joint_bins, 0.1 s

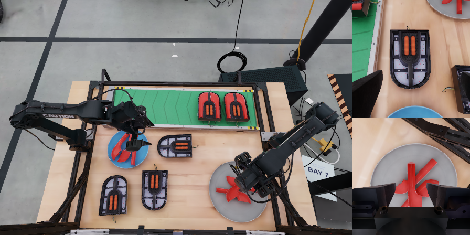R joints 40 82 57 -68 -7 9, -154 -307 105, -5 -8 -99, -87 -49 9, 60. L joints 2 71 62 -38 5 2, -6 113 219, -6 -67 -74, -100 5 4, 79. Camera -299 3 1034, 41 1 -91, 1 -100 0

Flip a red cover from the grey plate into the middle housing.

128 128 128 128 128 128 191 128 110 110 140 129 128 255
